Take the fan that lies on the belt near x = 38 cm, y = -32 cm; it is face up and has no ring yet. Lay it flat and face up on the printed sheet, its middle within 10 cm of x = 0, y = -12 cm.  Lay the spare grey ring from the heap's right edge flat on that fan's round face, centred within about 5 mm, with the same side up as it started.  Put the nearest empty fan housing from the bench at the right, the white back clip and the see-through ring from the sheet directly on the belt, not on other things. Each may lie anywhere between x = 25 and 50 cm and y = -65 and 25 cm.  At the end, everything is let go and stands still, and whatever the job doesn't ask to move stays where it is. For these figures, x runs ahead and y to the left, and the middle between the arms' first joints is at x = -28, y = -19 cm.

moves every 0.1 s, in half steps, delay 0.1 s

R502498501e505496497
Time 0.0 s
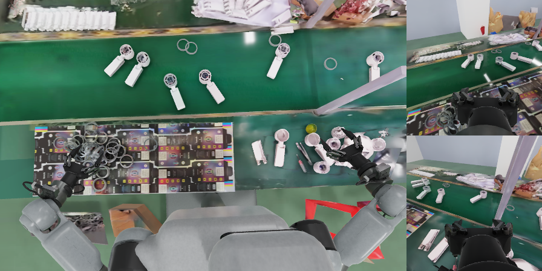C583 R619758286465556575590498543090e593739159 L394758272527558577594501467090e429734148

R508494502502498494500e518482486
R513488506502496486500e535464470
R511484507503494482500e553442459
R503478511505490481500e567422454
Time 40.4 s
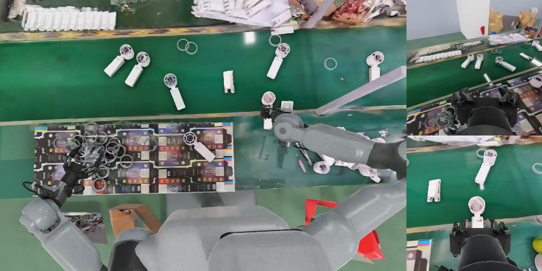C583 R572796317501590543600501497059e637677251 L394758272527558577594501467090e429734148

R501502496
R501502496
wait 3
R501514498
R501528496
R503536497501498498500
R502536499
R501534498
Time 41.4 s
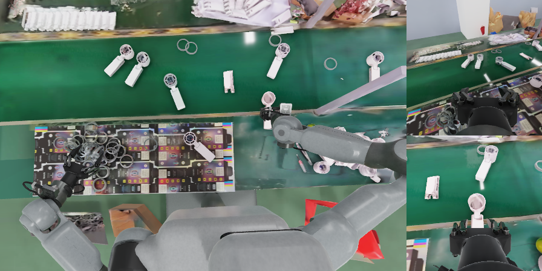C583 R572801316501590543600500498059e636678252 L394758272527558577594501467090e429734148

R500530500
R500522500
R502518501
R501510502500502500460
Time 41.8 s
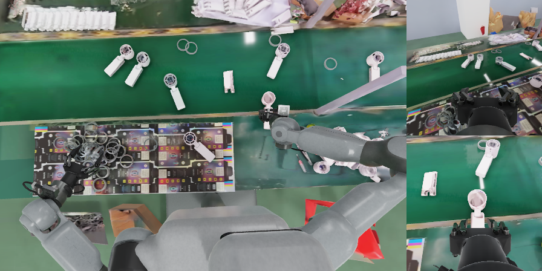C583 R572806316501590543600500498059e635680254 L394758272527558577594501467090e429734148

R501504502500502500460
R501500504500500500467
R501500504500500500480
R501500504502500501480
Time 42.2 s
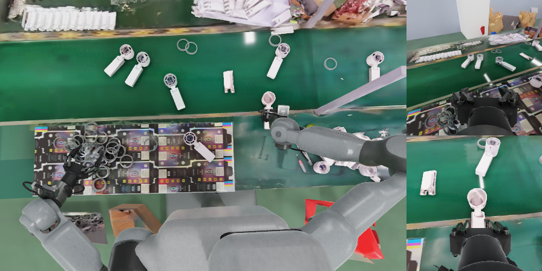C583 R572807315501590543600500498036e634681254 L394758272527558577594501467090e429734148

R501500504502500501480
R503486503
R503472503
R501448504
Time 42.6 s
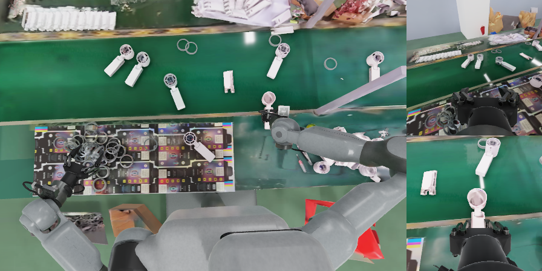C583 R572806315500590543600500498036e635680254 L394758272527558577594501467090e429734148

R498434508
R497430512
R499434512
R499458510
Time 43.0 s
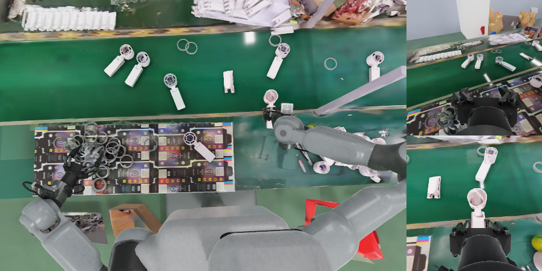C583 R572796315501591542600500498036e638676250 L394758272527558577594501467090e429734148

R500482508
R501494504
R501496504
R501496504
R501496504
R498496506
R498496506
R499496504
R499496504
R499496504
R499496504
R499496504
R499498504
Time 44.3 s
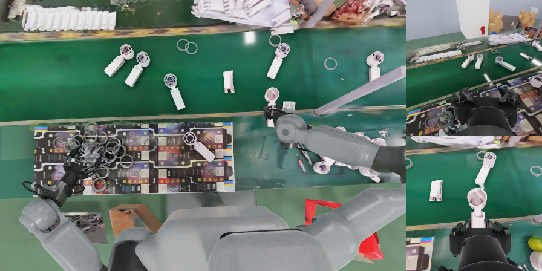C583 R572792316500590543600500498036e639675249 L394758272527558577594501467090e429734148

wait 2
R490502528500502500490
R481504555500504500490
R474506572501504498490
R472508571
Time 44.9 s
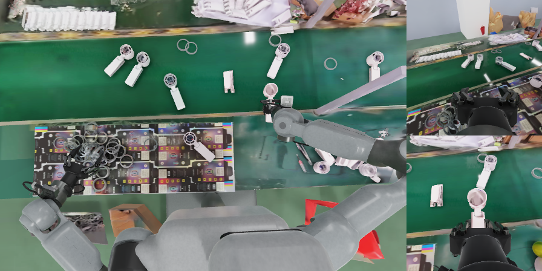C583 R570792322501590543600501496036e636675254 L394758272527558577594501467090e429734148

R474508563500502500490
R476508566500504500490
R473510567500504500490
R471508567502504501490
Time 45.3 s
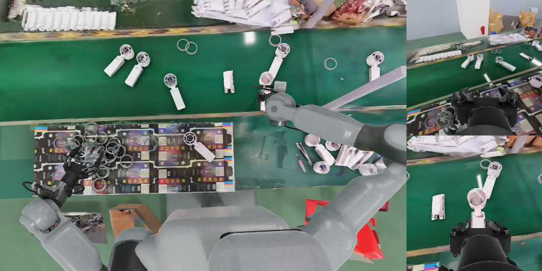C583 R565794335503590543600500493036e628677263 L394758272527558577594501467090e429734148

R472510565
R473514567500504500490
R474512563
R476524556
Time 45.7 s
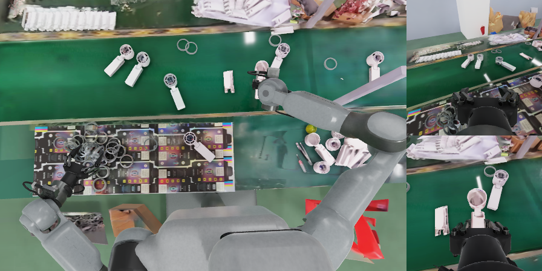C583 R561795348504590543600501490036e619679271 L394758272527558577594501467090e429734148

R479532546501502498490
R485536537
R486520519
R494522513
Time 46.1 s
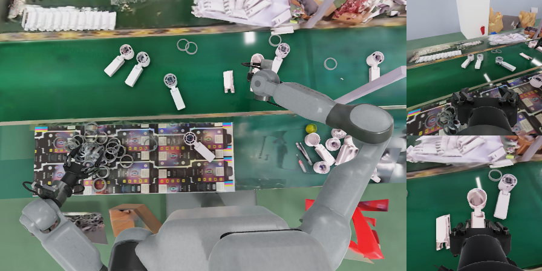C583 R557800357505590544599500489036e611683276 L394758272527558577594501467090e429734148

R495526511
R497528510
R496524507
R498518506
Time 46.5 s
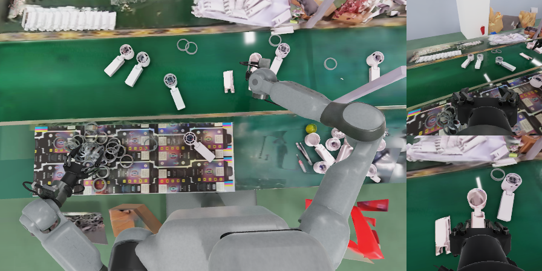C583 R556803359505590544599500489036e609685278 L394758272527558577594501467090e429734148

R499516502
R502514501
R502516501
R501516502
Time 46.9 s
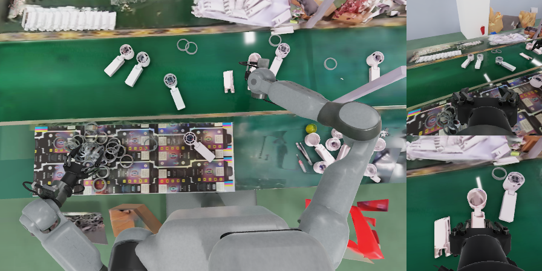C583 R556806360505590544599500489036e607686278 L394758272527558577594501467090e429734148

R502516501
R502512501
R502508499500500500524
R502506499500500500524
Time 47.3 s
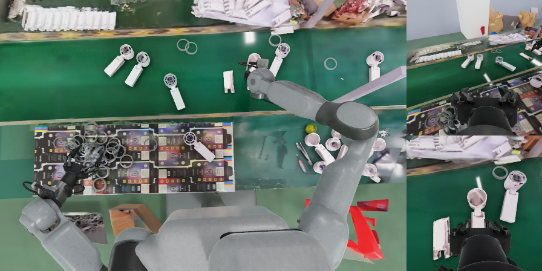C583 R555808361505590544599500489037e606687279 L394758272527558577594501467090e429734148

R503506497498500499520
R503506497498500499506
R502504499
R502504499
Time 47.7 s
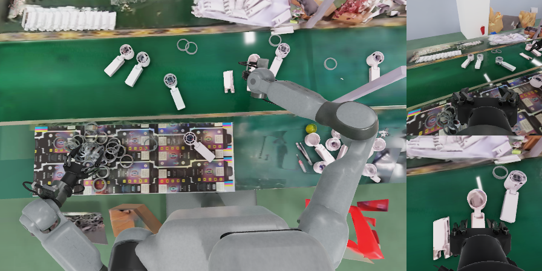C583 R555808361505590543599500489058e606688279 L394758272527558577594501467090e429734148

R502504499
R501504498
R501504498
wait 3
R500474500
R500450500
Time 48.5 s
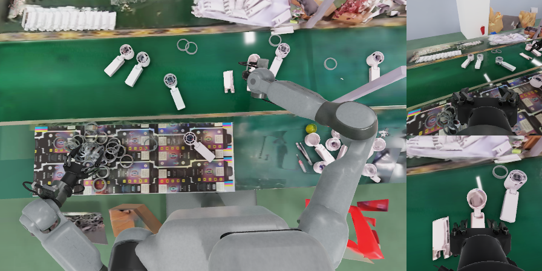C583 R556808360505590543599500489058e606687279 L394758272527558577594501467090e429734148

R498422499
R497412495
R496418493
R496430491
